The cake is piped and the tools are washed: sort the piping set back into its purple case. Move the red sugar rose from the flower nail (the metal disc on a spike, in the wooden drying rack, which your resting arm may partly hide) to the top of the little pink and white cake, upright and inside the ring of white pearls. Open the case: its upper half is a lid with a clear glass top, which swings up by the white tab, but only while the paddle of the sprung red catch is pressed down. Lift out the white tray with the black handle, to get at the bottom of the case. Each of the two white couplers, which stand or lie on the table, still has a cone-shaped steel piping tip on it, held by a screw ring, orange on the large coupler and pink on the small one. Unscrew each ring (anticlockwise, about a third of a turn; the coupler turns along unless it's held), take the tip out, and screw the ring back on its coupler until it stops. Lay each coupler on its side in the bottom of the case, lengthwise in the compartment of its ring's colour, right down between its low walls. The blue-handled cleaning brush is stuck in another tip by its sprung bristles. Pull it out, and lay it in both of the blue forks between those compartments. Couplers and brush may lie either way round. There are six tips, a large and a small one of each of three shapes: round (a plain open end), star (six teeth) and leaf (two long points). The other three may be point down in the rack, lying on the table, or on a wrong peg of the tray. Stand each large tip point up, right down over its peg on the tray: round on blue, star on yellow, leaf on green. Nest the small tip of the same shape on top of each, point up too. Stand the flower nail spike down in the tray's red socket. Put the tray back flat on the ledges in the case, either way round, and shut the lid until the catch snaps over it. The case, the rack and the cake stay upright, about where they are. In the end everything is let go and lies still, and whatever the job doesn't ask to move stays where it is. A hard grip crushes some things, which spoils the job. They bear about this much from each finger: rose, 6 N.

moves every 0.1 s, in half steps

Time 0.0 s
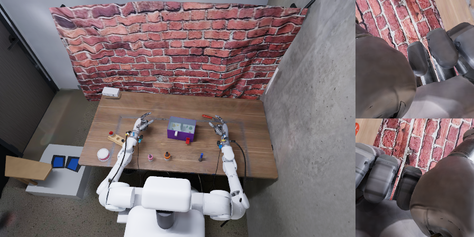C556 R571820454417497556448467421094e590801308 L460825462596495528477545587095e408805326

R486500492498502495460 L504502484496504500500
R471500481494504489460 L511502468491508501500
R450500470492506483460 L517504451487512501500
R439502463491506481460 L521502441483514499500
R432500460492506479462 L521502435483514499500
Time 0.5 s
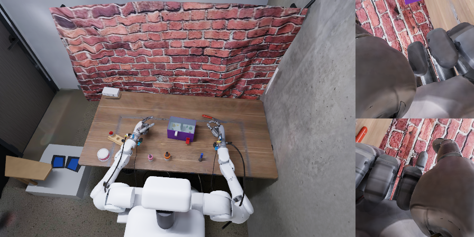C556 R563820449422511561439470427008e594800300 L463826452598497520484554583095e401803319

R434500461492506479486 L523502436485514500500
R432498460491506481500 L523504436483514499500
R434500461491506481500 L525502437483514499500
R434498461492506479500 L527502437483516499500
R436500462490506478500 L528502440483516499500
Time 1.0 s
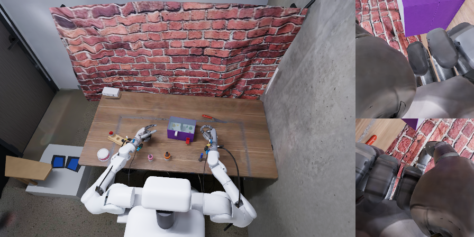C556 R549821440431531565428477434000e595799294 L469827437600498508495566575095e392798312

R436506462490508478500 L530504443485514500500
R436512462490508478500 L533504442485514500500
R437522465489506480500 L537506444483516499500
R442526469492506479500 L538506447482516501500
R444540472490508478500 L546506454482516501500
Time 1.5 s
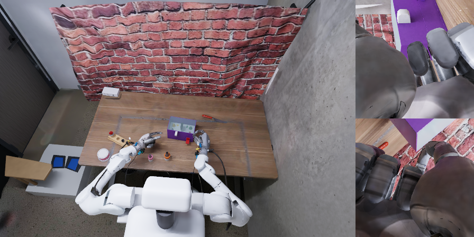C556 R537826432445550567419488442000e590803295 L478828423600498495504577563095e388794310

R444552472488508477500 L552508459480516500500
R454544476491506481500e442530504 L546506469485514500500
R463544480492506483500e441530497 L549506486487512499500
R471552481491506485500 L553508498487512499500
R473550482490504487500 L552506505489510500500
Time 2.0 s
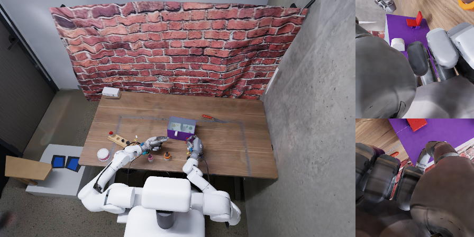C556 R528838427458563565414497448000e578809297 L490831418599497485511585551095e390794316

R477536488494504489500 L541506506491508501500
R485520494499502493500e460514487 L524504504494504500500
R493518497e467512480 L519504501
R500524496 L520506500
R504522500 L522506500
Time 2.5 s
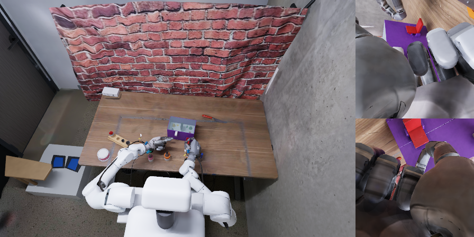C556 R525843426461566565414500449000e571812295 L497832419598496482513587548095e393796321

R502514501 L517506501
R502512501e483506489 L514506502
R502512501e479506487 L514506502
R501518498 L515504500
R503514499 L511504500
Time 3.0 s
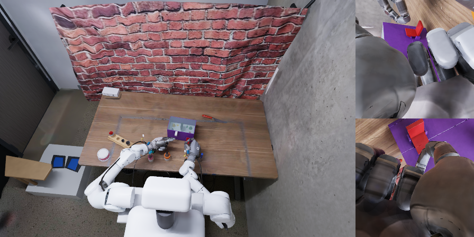C556 R525845426461566565414500449000e569812293 L500833418598496482513587548095e395798321

R503506499 L506502500
R503502499
hold
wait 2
R501508503 L502500505
R502516505 L503500508
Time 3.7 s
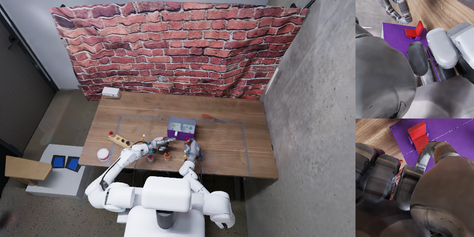C556 R525847426462566565414500449000e569812293 L501833419598496482513587548095e396798322

R506526507 L506500511
R505528509 L506500511
R504520506e484504497 L506500507
R500516504e483504495 L505500509
R502518501 L507500509
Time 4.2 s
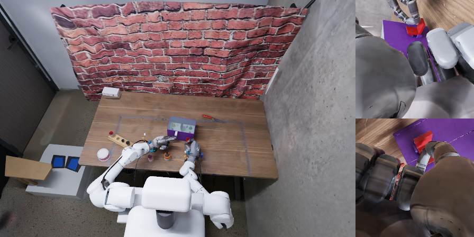C556 R526852428462565565414500449000e567813293 L502833421598496482512587548095e397799324

R503522499 L508498512
R500516500 L506498511
R500512500 L505500509
R500514500 L505500509
R500516500 L507500509
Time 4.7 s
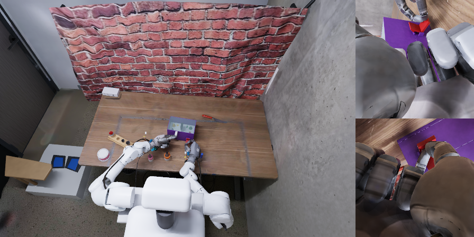C556 R526854428462565565414500449000e566813293 L503833424598496482512587548095e399799326

R501516498e485502494 L506498507
R499510497e485502494
R501508498
R499508497
R499508497
R499506497
R499506497
R501506498
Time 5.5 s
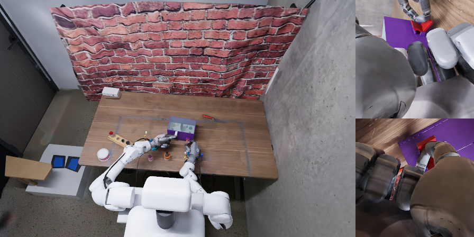C556 R526856428462565565414500449000e565813292 L504833425598496482512587548095e400799327

R501504498
hold
L500494500
L499486502
L500478504502502501500
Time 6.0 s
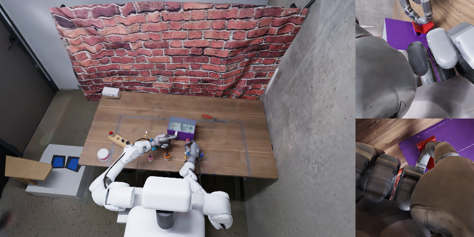C556 R526856428462565565414500449000e565813292 L505832424598496482513587547095e400799327

L499472508504500502500
L499480508
L500484506
L498490504
L498490504
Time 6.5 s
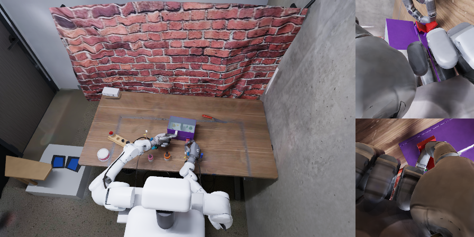C556 R526856428462565565414500449000e565813292 L505830425598497482512587548095e399799328

L498492504
L498492504
L498494504
L498496504
hold
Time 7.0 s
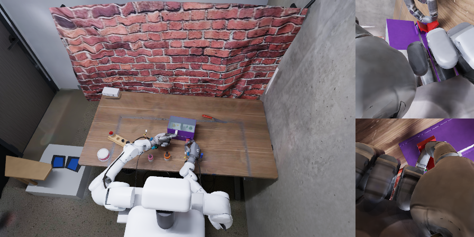C556 R526856428462565565414500449000e565813292 L505829425598496482512587548095e399799328

hold
L501482509504500502500
L505464515505498504500
L508446527508498506500
L510438533510498507500
R500498500 L511438541509498504500
